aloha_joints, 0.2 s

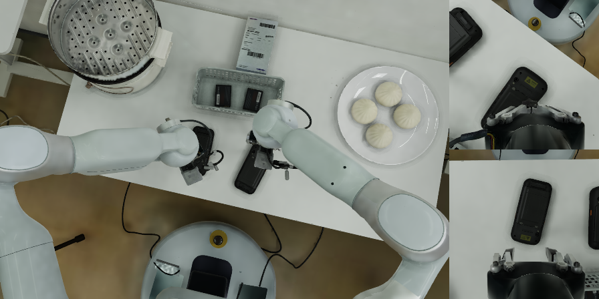R joints 31 71 -94 79 -10 26 -53, 499 -72 85, 0 -1 -100, 5 100 -1, 59. L joints -29 -59 101 -95 -3 10 49, 420 132 33, 1 -1 -100, -58 81 -1, 0. Camera 317 -4 1233, 12 3 -99, 22 -98 -1
[-0.504, -1.029, 1.755, -1.658, -0.049, 0.180, 0.852, 0.00, 0.549, 1.232, -1.647, 1.378, -0.167, 0.450, -0.927, 0.65]

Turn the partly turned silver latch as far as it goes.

[-0.520, -1.048, 1.790, -1.654, 0.033, 0.051, 0.845, 0.00, 0.549, 1.232, -1.647, 1.378, -0.167, 0.450, -0.927, 0.66]
